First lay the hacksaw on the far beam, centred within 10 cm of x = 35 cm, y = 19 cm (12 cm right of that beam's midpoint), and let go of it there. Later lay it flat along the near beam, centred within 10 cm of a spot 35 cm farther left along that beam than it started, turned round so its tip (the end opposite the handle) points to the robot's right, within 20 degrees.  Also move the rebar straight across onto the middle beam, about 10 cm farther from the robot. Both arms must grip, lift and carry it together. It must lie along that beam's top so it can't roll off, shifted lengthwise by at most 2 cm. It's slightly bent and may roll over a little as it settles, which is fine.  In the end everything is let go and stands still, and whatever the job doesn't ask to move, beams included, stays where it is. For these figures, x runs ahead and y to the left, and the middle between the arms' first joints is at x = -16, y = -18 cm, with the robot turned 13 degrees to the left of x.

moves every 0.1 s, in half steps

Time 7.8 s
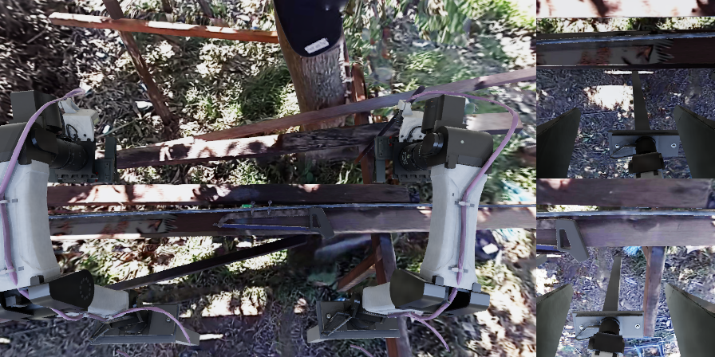C557 R582647346499587550600500502087 L404649341497588548600502504087

L512504501500504500483
L522510503500508500483
L546520504500518502490
L568524506502526502500
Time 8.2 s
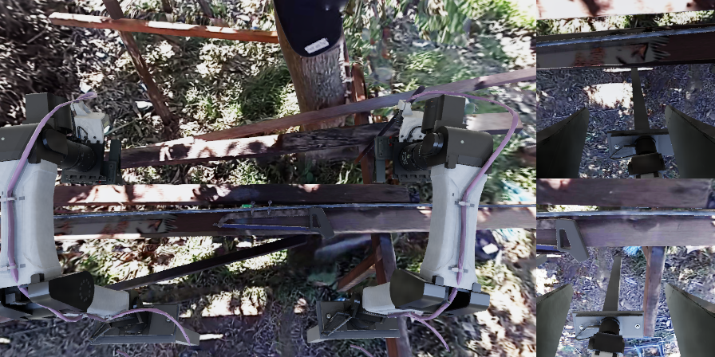C557 R582647346499587550600500502087 L408653342501589545600501497071

L556512499504520502500
L556508497506520502500
L562512501508522504500
L574518502506526504500
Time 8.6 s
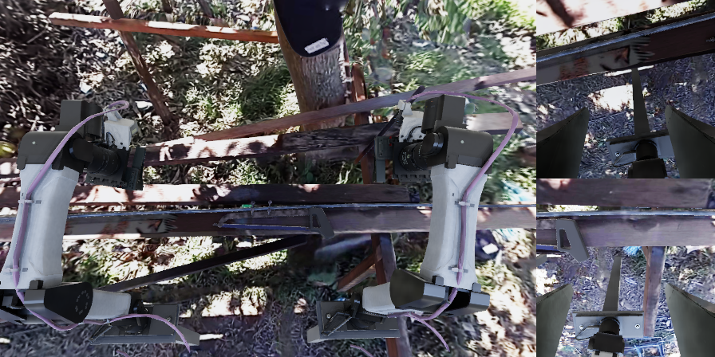C557 R582647346499587550600500502087 L420657343507589545598502482071

L576522502504528502500
L576524502504526502500
L574522500504526502500
L574522500504526502500
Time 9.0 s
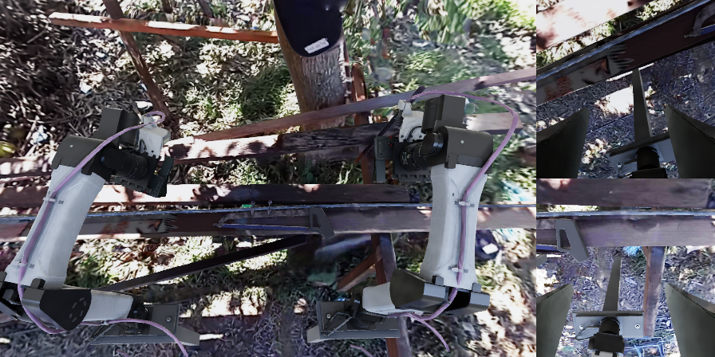C557 R582647346499587550600500502087 L433663344514590542593502464071

L574522502506528502500
L576524504504528502500
L576528504502528504500
L577532508500528504500
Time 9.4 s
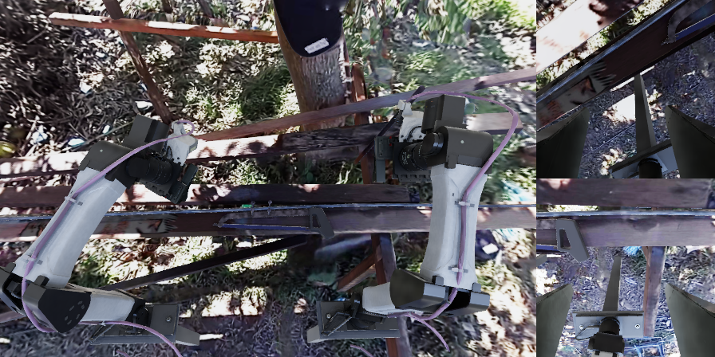C557 R582647346499587550600500502087 L447667345521589541586503449071

L575538508500528504500
L575538508500530504500
L576536506500532504500
L578536506500534504500
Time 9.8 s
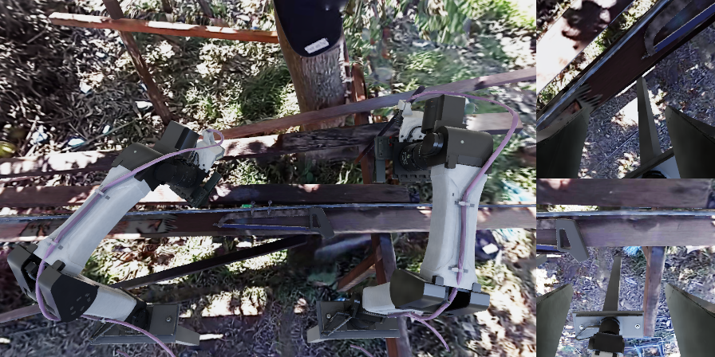C557 R582647346499587550600500502087 L459673346526589537577504436071

L580538506500534504500
L580536506500534504500
L580534506500536502500
L585528507502536500500
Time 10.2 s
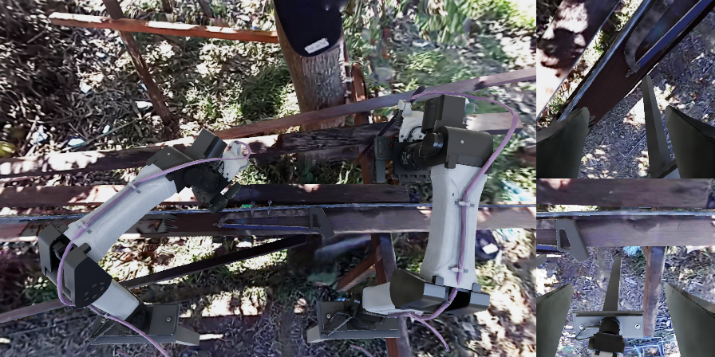C557 R582647346499587550600500502087 L471682346528591530565505424071

L591522511504538498500
L595516511506538496500
L597514511504538496500
L597516511504538496500
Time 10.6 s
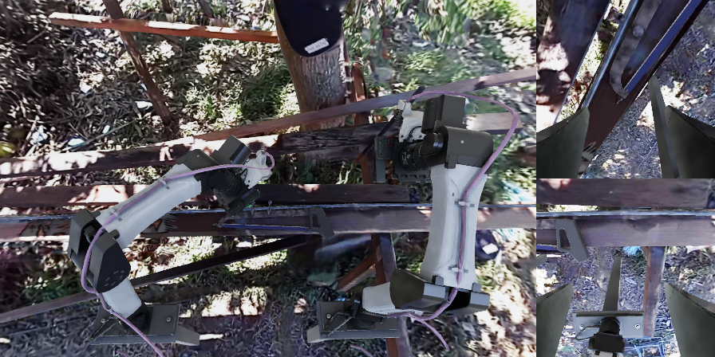C557 R582647346499587550600500502087 L484688347531592524551506414071

L597516511504538494500
L597518509504540494500
L599516509504540494500
L599516509502540494500
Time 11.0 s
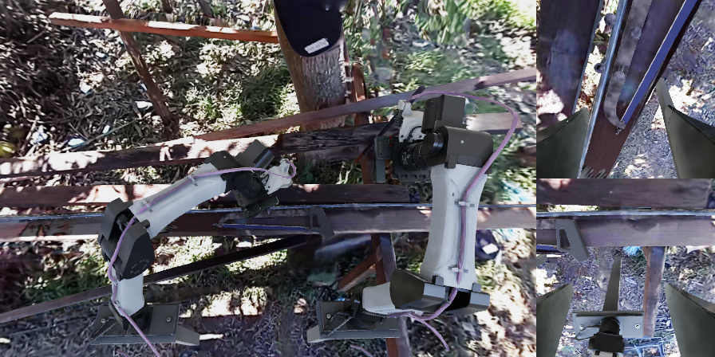C557 R582647346499587550600500502087 L497694349534592518535506407071

L599518509502540494500
L597520507502538494500
L594522503500536494500
L594522503500532494500
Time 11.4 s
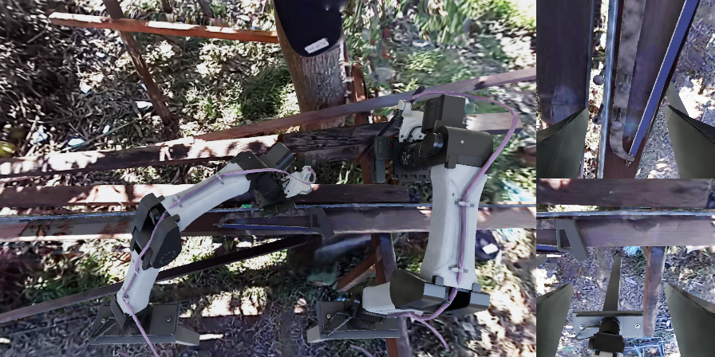C557 R582647346499587550600500502087 L511699351536593512519505402071

L590520505500528494500
L582516504500524494500
L562508501500518494500
L554504501502512492500
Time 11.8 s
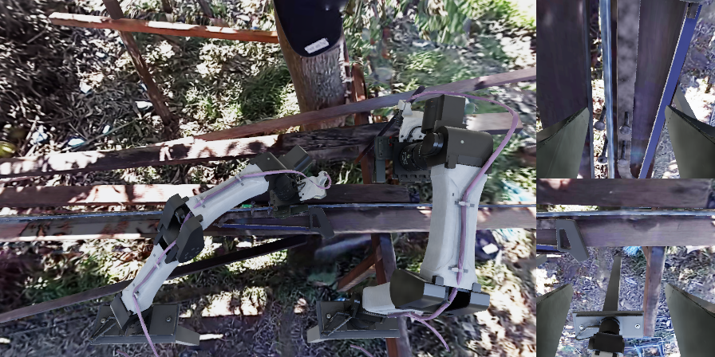C557 R582647346499587550600500502087 L521704353536593509511505401071

L550502501502510492500
L548502501502508492500
L544506498502508494500
L538506496500506494500
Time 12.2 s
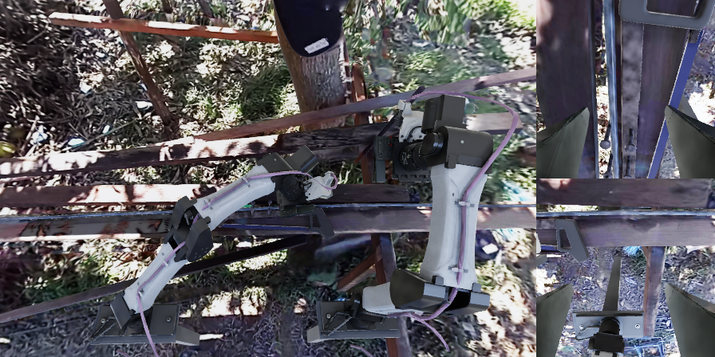C557 R582647346499587550600500502087 L526705354538592509509506401071

L532502496500506494500
L530500496502506492500
L530500496502504492500
L534502496502504492500
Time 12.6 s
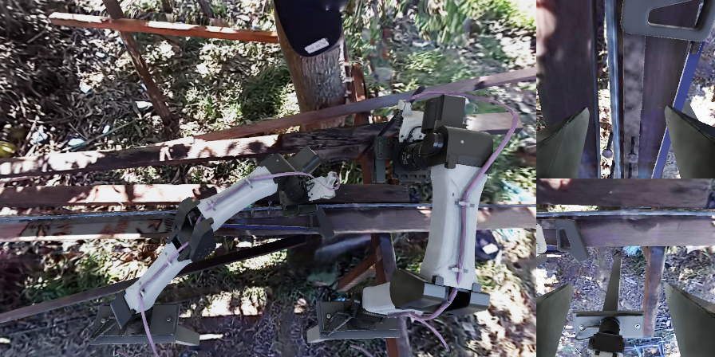C557 R582647346499587550600500502087 L528705355539591510509507401071

L532504494502504492500
L528502497502504492500
L520500495500504494500
L514502491
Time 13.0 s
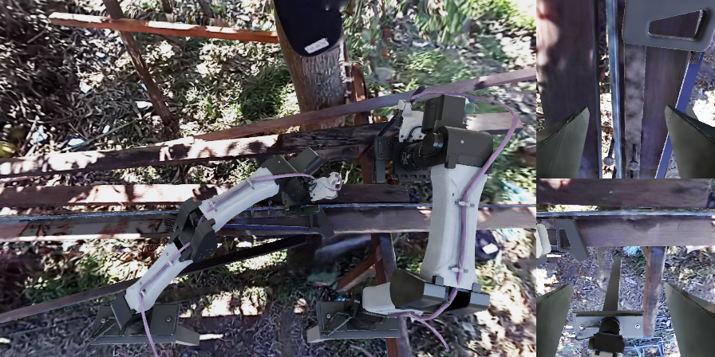C557 R582647346499587550600500502087 L530706355541591511508508401071

L514502493
L514502493
L514502493
L514502493
L516500493
L514502493
L514500493
L514500491
L514500493
L514500493
L514500493
L514500493
L514500491
L514500491
L514500493
L514500493
L514500493
L514498493
L514498493
L514498493
L514498493
L514498493
L518502491498502496467
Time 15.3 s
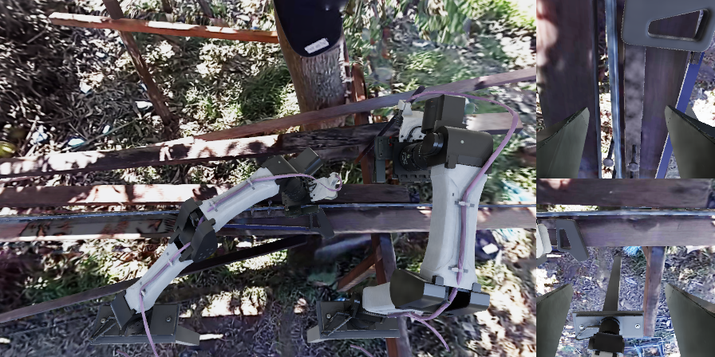C557 R582647346499587550600500502087 L530706355541591511508508401063

L521506487498502496467
L523510485498502496482
L523510485
L523512485
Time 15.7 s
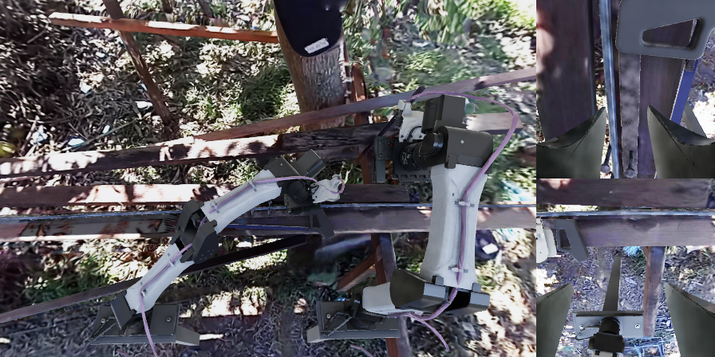C557 R582647346499587550600500502087 L532707354542590511507508401038

L517516487
L513522489496500500500
L510528491
L508528494494500502500
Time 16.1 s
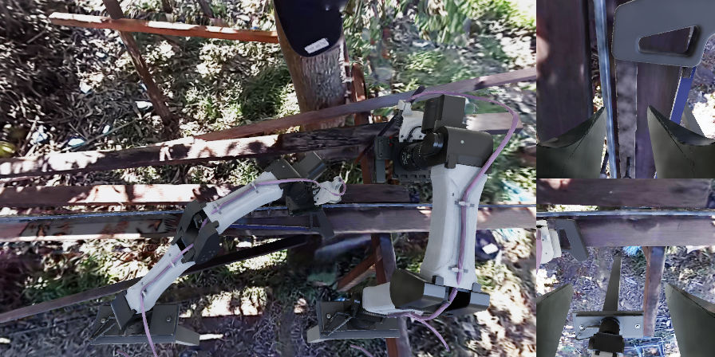C557 R582647346499587550600500502087 L533709353542590510507508401038

L506528492494500502500
L508526492
L508514494
L508508494
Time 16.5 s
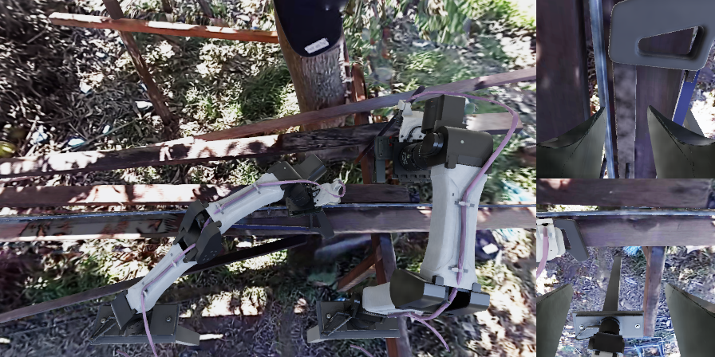C557 R582647346499587550600500502087 L533711353541591509507507400038

L506508492
L506508492
L506508492
L506508492
L506508492
L506508492
L506508492
L506508492
L506508492
L506508492
L506508492
L506506492
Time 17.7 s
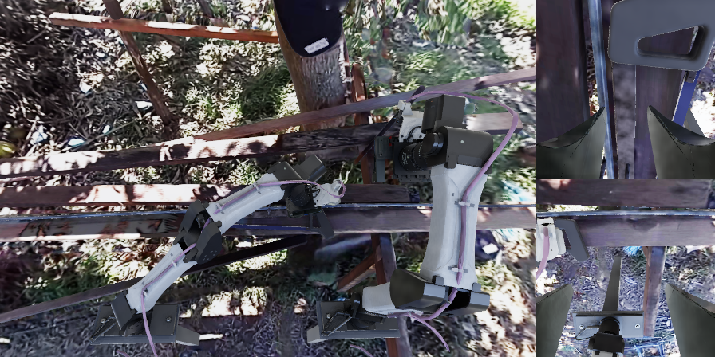C557 R582647346499587550600500502087 L533712353540591509507507400038

L508506492
L506504492
L506502492
L506502494
L506502494
L506502494
L506502494
L506502494
L506502494
L506502494
L506502494
L506506492498500500490
L506510492498500500490
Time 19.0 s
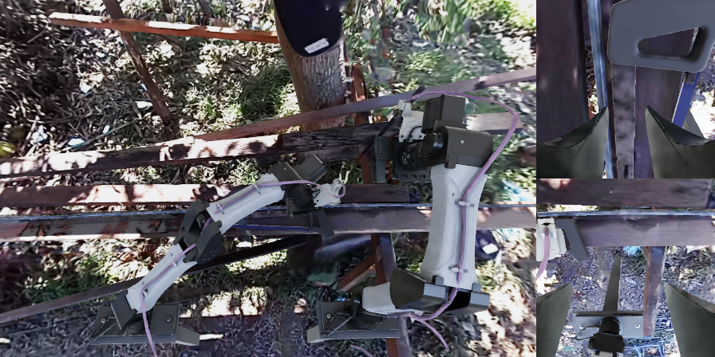C557 R582647346499587550600500502087 L533712353540591509507507400031

L506516492498502500494
L504520492
L502522492
L502520492
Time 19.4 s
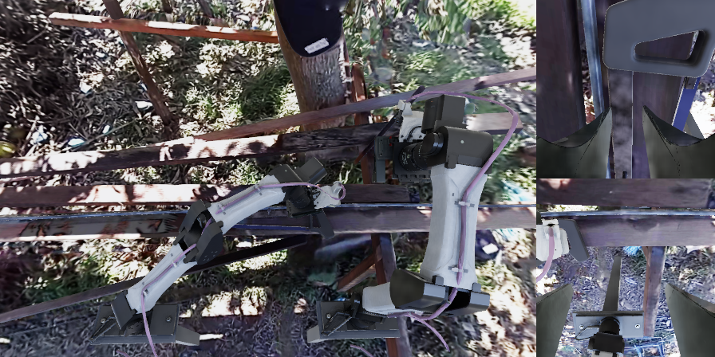C557 R582647346499587550600500502087 L533714353540591509507507400028

L500500500500500500500
hold
hold
hold
L502498500500500500505
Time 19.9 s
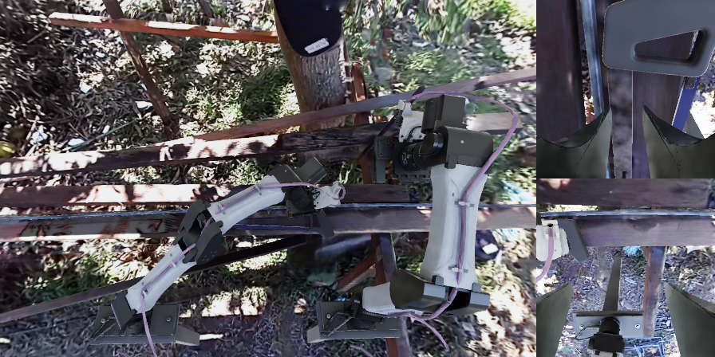C557 R582647346499587550600500502087 L533714352540591509507506400029

L502498502500500500505
L502502502
L504506500
L502508500
